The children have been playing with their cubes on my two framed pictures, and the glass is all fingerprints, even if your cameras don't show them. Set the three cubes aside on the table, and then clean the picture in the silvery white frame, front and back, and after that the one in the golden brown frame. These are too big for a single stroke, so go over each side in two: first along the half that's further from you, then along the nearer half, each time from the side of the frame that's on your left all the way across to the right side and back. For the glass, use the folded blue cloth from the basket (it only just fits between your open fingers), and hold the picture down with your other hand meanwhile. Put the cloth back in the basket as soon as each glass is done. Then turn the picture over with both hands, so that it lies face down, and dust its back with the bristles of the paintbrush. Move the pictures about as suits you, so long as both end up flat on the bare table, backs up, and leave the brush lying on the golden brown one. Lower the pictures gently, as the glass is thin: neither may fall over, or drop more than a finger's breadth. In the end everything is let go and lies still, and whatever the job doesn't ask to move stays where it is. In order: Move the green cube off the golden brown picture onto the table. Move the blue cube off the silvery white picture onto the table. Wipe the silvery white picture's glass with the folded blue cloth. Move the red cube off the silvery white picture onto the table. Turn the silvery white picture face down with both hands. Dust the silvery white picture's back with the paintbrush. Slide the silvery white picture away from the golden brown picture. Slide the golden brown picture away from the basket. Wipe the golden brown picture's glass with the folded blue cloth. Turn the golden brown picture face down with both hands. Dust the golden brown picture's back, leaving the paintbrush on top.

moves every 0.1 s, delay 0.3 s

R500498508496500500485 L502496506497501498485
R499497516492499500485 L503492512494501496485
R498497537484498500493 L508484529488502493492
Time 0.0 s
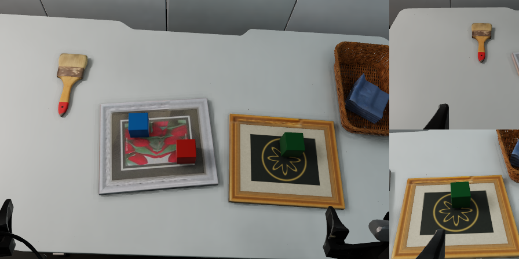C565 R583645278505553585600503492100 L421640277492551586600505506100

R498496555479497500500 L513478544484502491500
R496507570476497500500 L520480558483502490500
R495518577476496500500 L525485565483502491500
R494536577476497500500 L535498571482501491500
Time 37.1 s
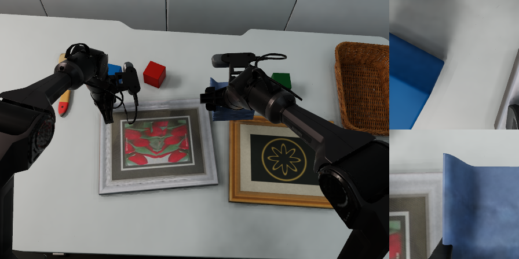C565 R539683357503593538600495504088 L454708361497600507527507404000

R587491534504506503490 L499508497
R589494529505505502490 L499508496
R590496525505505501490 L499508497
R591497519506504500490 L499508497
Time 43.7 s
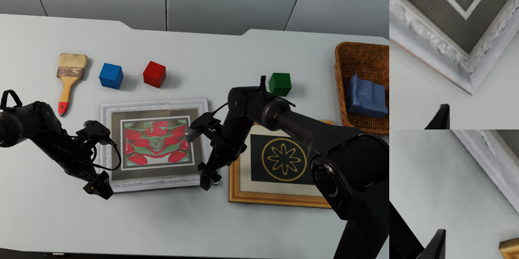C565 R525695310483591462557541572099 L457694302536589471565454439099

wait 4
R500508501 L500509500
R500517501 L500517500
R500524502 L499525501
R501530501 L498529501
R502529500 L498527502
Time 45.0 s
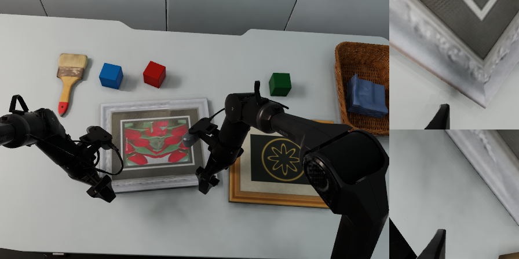C565 R524702309483591462556541572099 L457702302536588470565453440099

R503510500 L498509500
R502508500 L501507500
R500507500 L504506500
R497507499 L506506501
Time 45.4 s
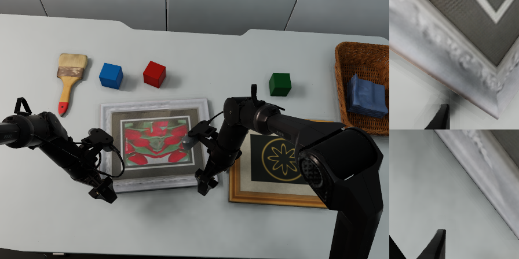C565 R524705310483591462555541573099 L457705302537588471565453440099

R495507499 L507505501
R494506500 L507505502
R493506501 L506505503
R494505502 L506505504
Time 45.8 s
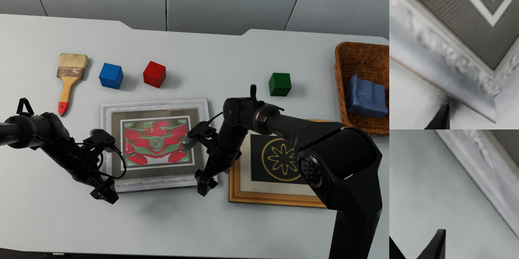C565 R524705309483591461555541572099 L458705302537588470564453440099

R493505502 L506505504
R493505502 L506505504
R494505502 L505504504
R494505502 L505504504
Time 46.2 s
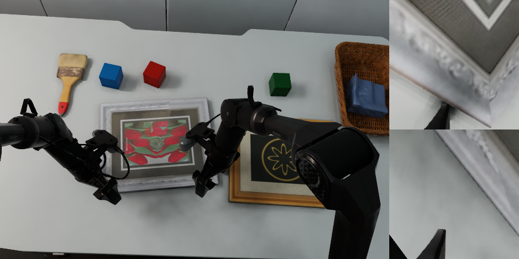C565 R523705309483591461557541571099 L459705301536588470566453441099

R494505502 L505504504
R494505502 L505504504
R494505502 L505504503502503500500
R494504501 L505503504502503500500
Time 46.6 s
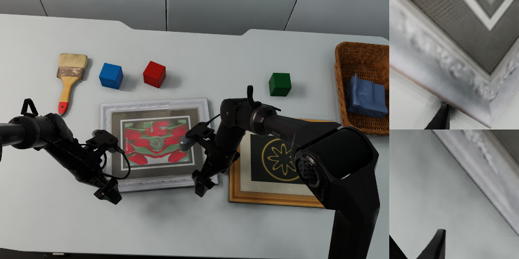C565 R523705309483590461557541571099 L459705301536588470566453442099

R495503500 L504502503502502500500
R495502500 L504502503502502499500
R495502500 L504502503502502499500
R495502500 L504502503502503499500
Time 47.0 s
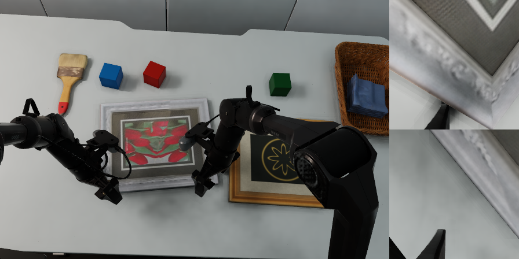C565 R523706309484591461558541571099 L460706302535589470567454442099

R495502500 L504502503502503499500
R495502500 L504502503502502499500
R495502500 L504502503502502499500
R495502500 L504502503502503499500
R495502500 L504502503502503499500
R495502500 L504502503502503499500
R493501500 L506501503502503499500
R490500500502499502500 L507500503502503498500
R488500500502499503500 L508500503502503498500
R486499501503499504500 L510499503502503498500
R484498501503498505500 L511498503502504497500
R482497501503498505500 L512497503502504497500
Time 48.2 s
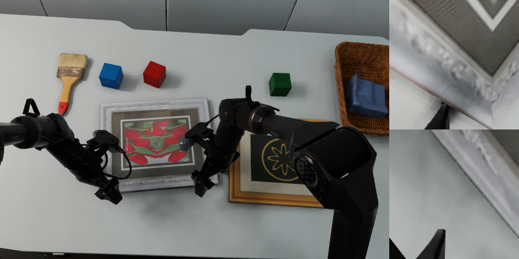C565 R523706309484591461558541571100 L460706302535589470567454442099

R480496501504498506500 L514496503503504496500
R477494502504498507500 L515495503503505495500
R475493502504498508500 L517494503503505495500
R473491502505498508500 L518493503503505494500
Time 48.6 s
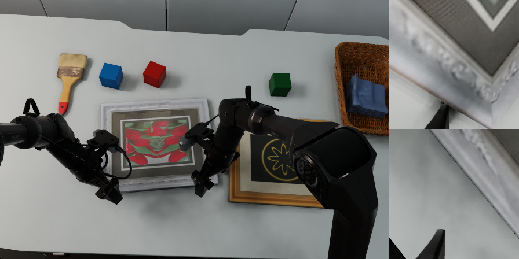C565 R523706309484591461558541571100 L460706302535589470567454442100

R471490502505498509500 L519492503503505494500
R468489502506498510500 L521490503503506494500
R469486502505498510500 L521488503503506493500
R469484502505499510500 L521486504504505493500
R469478502505501512500 L521480504504505493500
R469471502505503513500 L521474504505504493500
R468460503506505515500 L522464506506503492500
R468453505507506516500 L522457505506503492500
R468448506508505517500 L522453505506502492500
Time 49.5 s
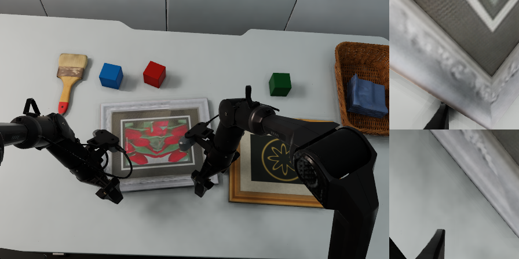C565 R523705309483591462559541570100 L460705302536589472569454443101

R468447505508504517500 L522451506506502492500
R468447506510503517500 L522450508507501492500
R467447507510503517500 L523451509508501492500
R467448508511503516500 L523452512509500493500
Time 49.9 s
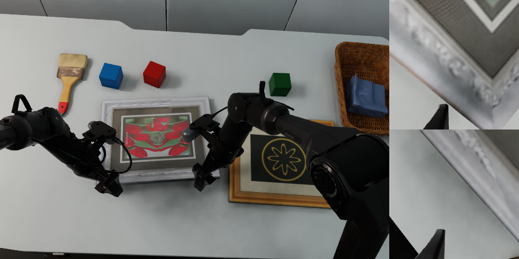C565 R522695311475591468562540567100 L460695305537590478571457445101

R467449509512503515500 L523452513509500493500
R467450512512502514500 L523453516510499494500
R468451514513502513500 L523454518511500495500
R468453517514502511500 L523456520512500496500
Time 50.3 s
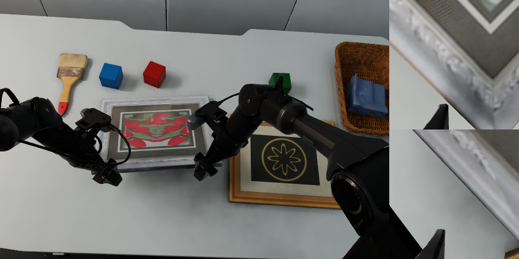C565 R521686314469592476563538567100 L460686308538591485575460447101

R469454518515502510500 L524457521513500497500
R469456521515503508500 L524458523513498498500
R468457523516505507500 L523460525514496499500
R467458526515509506500 L523461529514493499500
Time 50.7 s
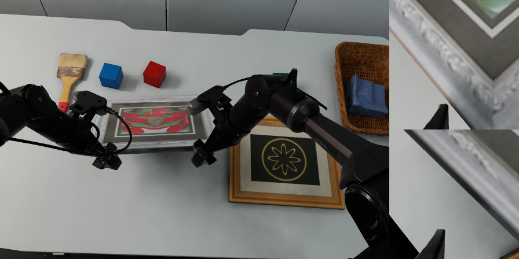C565 R520676319465593488567534566100 L460677315535593495580467449101

R466459528514511507500 L523462532514490498500
R466460532514514508500 L522463537514487497500
R466463534514515508500 L521465540515486496500
R466466534513515509500 L521467542515485495500
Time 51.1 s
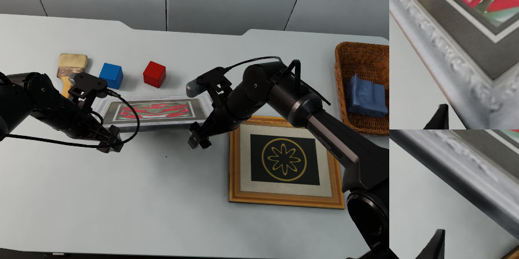C565 R518667329468595504576523561100 L461669323529595508587477456101

R467468533512514510500 L520470543514485494500
R468472528510511511500 L520474538513488493500
R469474524509509511500 L520476534512491492500
R471478516507505510500 L521479526511496493500
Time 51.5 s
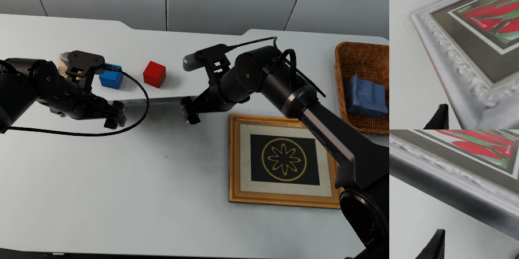C565 R515661340470594519586518547100 L461662334524595522594483472101

R471479511507502509500 L521481521510498493500
R478485507505500507500 L517486516508499495500
R483491505503500505500 L513491514506500496500
R489495504502500504500 L509495512504500497500
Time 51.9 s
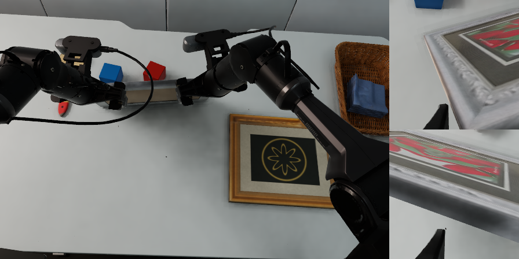C565 R514659347471592525590518539100 L461660340523593528596482480101

R495499504500500502500 L504498510503500498500
R503503503498498501500 L496501507501502499500
R511505503496497500500 L489503505500504499500
R511504507500490498500 L488502509503510501500
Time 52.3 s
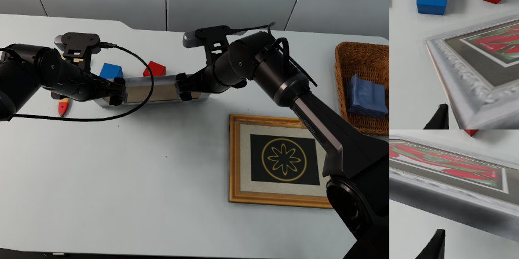C565 R514659349471592527591518538100 L461660342523593530597482482101

R511502512504485497500 L488499513505515503500
R512499519509479495500 L487497518509521506500
R514497523512477494500 L485495523512523508500
R515497525513476493500 L484495524514525510500
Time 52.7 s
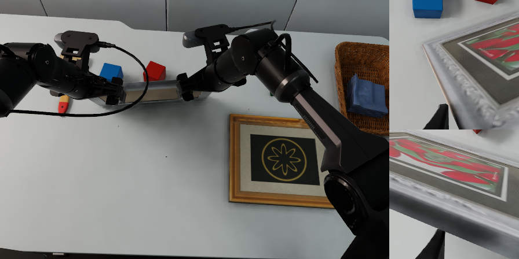C565 R513660350468592523586518549100 L460660343527592528594482470101

R516497524514475493500 L484496524514525511500
R514498523515474492500 L485497524514526511500
R513499523515474492500 L487497524514527511500
R510499522516474492500 L489497522514528511500
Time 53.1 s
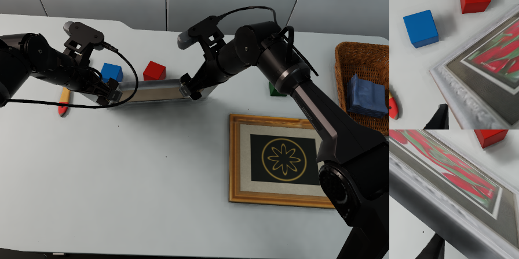C565 R513659355465590525567505574100 L458659349528591531581494442101

R508499521516473493500 L490498520514528511500
R507499519515473494500 L492499518513528511500
R506499517515474494500 L493500516513528511500
R504499514512478497500 L496499513510524508500
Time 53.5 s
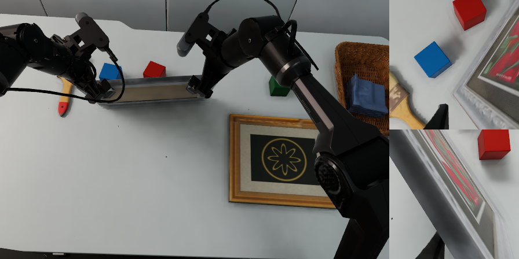C565 R513659360462589527538488592100 L457659354530589534556512418101

R503498511509482500500 L498499510508521505500
R503498509505489503500 L497498507504514502500
R506498506502494504500 L496498505502508500500
R509499505 L493499504
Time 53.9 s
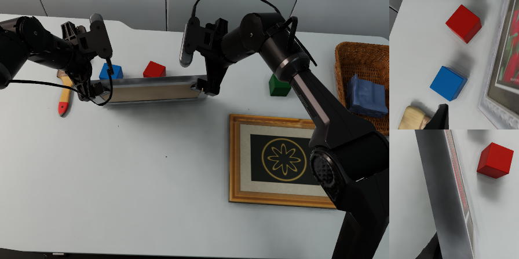C565 R512659363457586527511475596100 L458659358533588534529525408100

R510499505 L492498504
R511500505499503500500 L492499504
R512500505499504500500 L491499504
R512500505499504500500 L491499504
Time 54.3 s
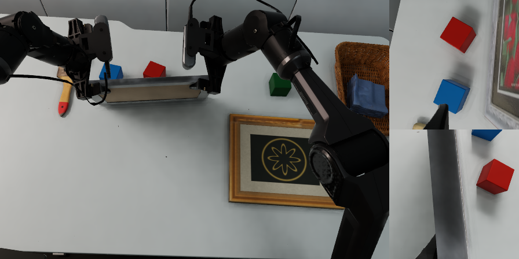C565 R510659363451584525501472596100 L459659358537587532518527405100

R512500505499504500500 L492499503
R510500504499503499500 L495499503
R507500502 L497499502
R504499501 L499500501
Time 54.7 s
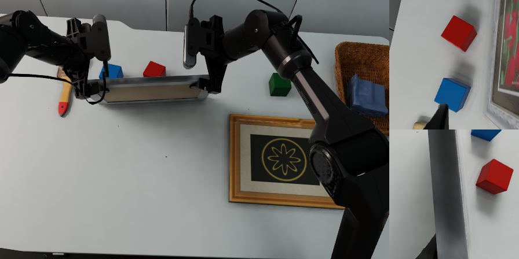C565 R510659364451584525502472596100 L458659359537587532519527405100

R503499500 L500500500
hold
hold
hold
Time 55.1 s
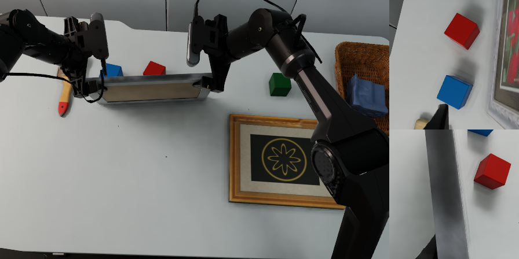C565 R512659365452584525504473596100 L457659359537587532519527406100

R501502495498497504460 L500502495498503498460
R502504490495494509460 L500504490496506496460
R503505488493495512460 L500505487494505493460
R503503487492498513460 L501505486493503492460
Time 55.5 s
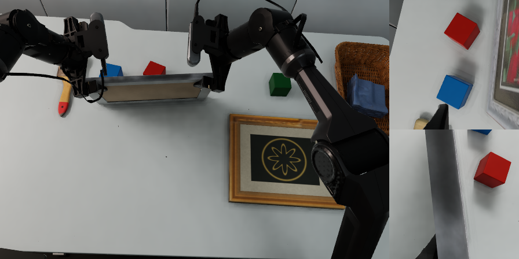C565 R513659365452584525504474596093 L457659359537587532520527406094

R500500489494499510460 L502504489494501494460
R498498492497499506465 L503503491496500496462
R497497494498499504481 L503502493497501497477
R497496495497502504485 L503501495497498497485
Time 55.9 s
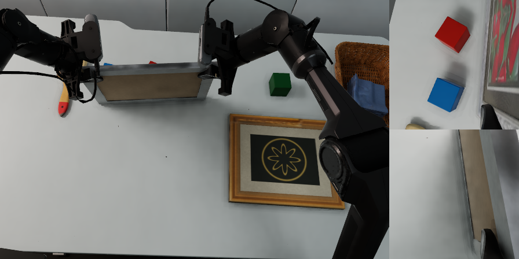C565 R515660362441579518505482598020 L457659357543586527519521404023

R496494494497503506486 L503498494497497496485
R497492494497504508486 L503496494497495495485
R497483491497506511490 L503488491498493493490
R497475489497508513490 L503480488499491491490
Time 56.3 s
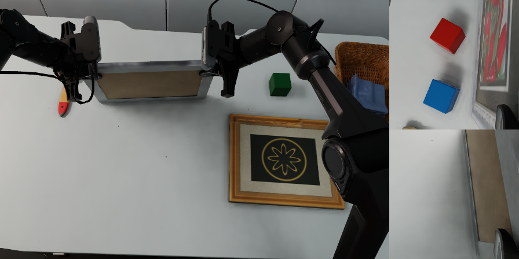C565 R515661361441579517501480598016 L457660356544586526516520403016

R498472477497507513490 L504476477499491491490
R499469468498506512490 L504473469500492492490
R501473459498505510490 L506476462501494494490
R502479453497503508490 L507480457501496495490
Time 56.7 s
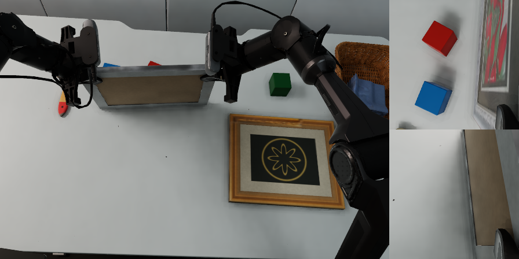C565 R516659356437577515501481598015 L457659351545586524516518403016

R503485450496503506490 L507486454501497495490
R503489448497502506490 L506489453501498496490
R503490447498501505490 L506490453501499496490
R503491447499501505490 L506491453502499496490
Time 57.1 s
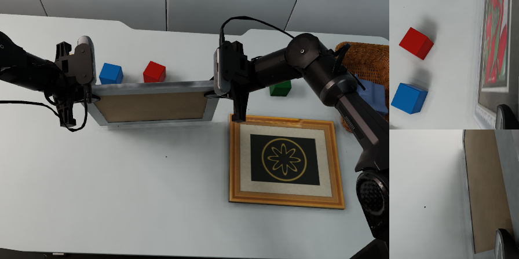C565 R518654339433574512498483599015 L459654334548585521515516402016

R504493447499501506490 L506493452503499496490
R504496446499502506490 L507495450503500495490
R504500447499502506490 L506499451502500495490
R504502447499502506490 L505502452502500494490
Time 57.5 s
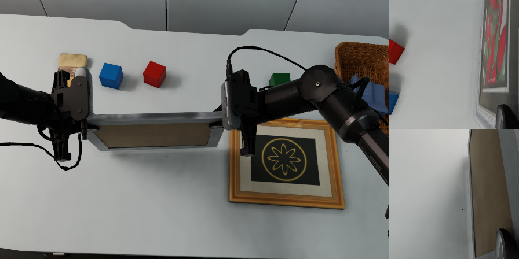C565 R520652320431572508496485599014 L461653317550584519511516402016

R503505450500502507490 L505507456501499493490
R503508453501503507490 L504510459501499493490
R502510465502506509490 L503512470501496491490
R501511475502509509490 L502513480502494490490
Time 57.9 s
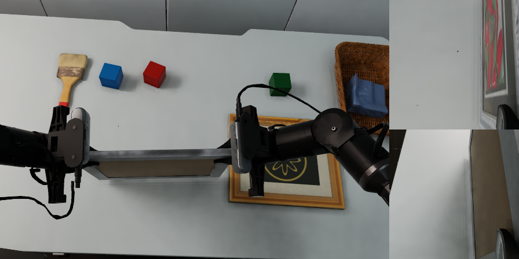C565 R522654303429570507496486599014 L463654301554582518506517402015

R499507490502510508490 L500509493502491490490
R498503501502512507490 L500504503502488491490
R498499507501511506490 L499501508500487493490
R498497509499510505490 L499500509498488495490
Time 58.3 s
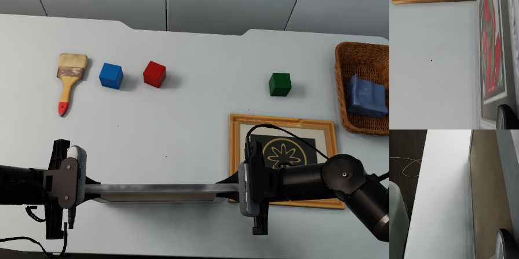C565 R523659289425565510499484599014 L464659288562577516503518402015

R498495510498509505490 L499500509497488495490
R499495510497509504490 L499500509497488495490
R499495510497509504490 L499500509496488496490
R499495510497509504490 L499500509496489496490
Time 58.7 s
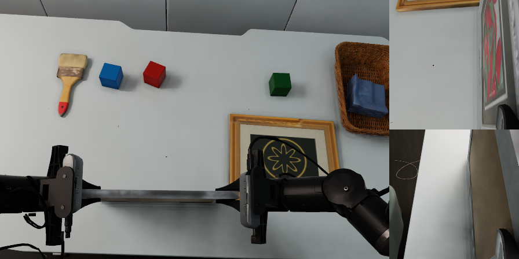C565 R523660288424564513501482598014 L464659287563575519504521402015

R499496509497509504490 L499499509496489496490
R499496508497508504490 L499499508497489496490
R499497506497506503490 L500499508497491497490
R499498502497504502490 L500499507497492498490
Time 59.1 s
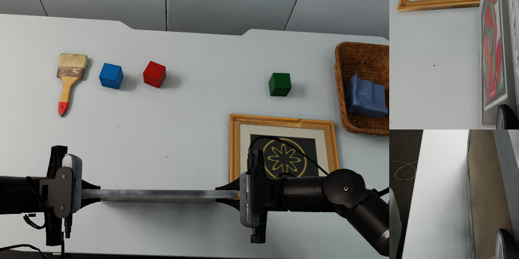C565 R523660289424563514502481598014 L464659287564575520505521402015

R500498501497503501490 L500499506498493498490
R500498501497503501490 L500499506498493498490
R499498501497503501490 L500499506498493498490
R499498501497502501490 L500499506498493498490
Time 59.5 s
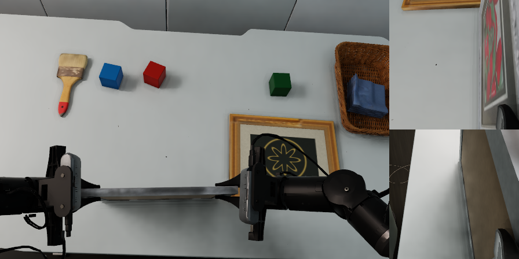C565 R523659290423562517506481598015 L464659288564574521508521403015

R499499501497502501490 L499499506498493498490
R499499501498502501490 L499499506498494498490
R499499501498502501490 L499499506498494498490
L499499506498494498490
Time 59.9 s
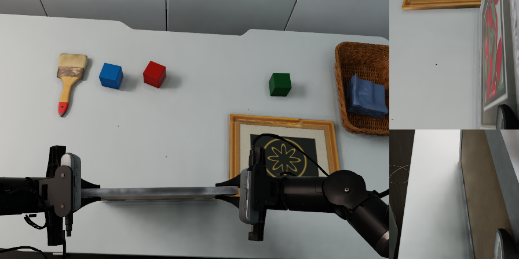C565 R523659290423562517506481598016 L464659288564574521509520403015

L499499506498494498490
R500500501499502502524 L499499506498492497525
R500500501499504503524 L500500507498491496525
R499503502501505503518 L501502507499490493518
